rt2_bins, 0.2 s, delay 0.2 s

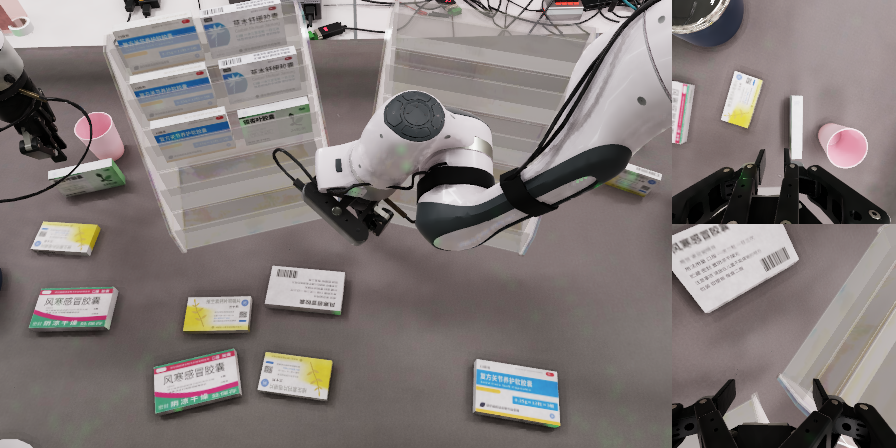R 451 16 54, 22 27 -94, 58 74 35, 88. L 520 513 166, 4 2 -100, 97 25 5, 25. Camera -23 2 799, 52 3 -86, 0 -100 -4

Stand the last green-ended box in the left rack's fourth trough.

0 128 128 128 128 128 128 0 130 132 122 127 130 128 184
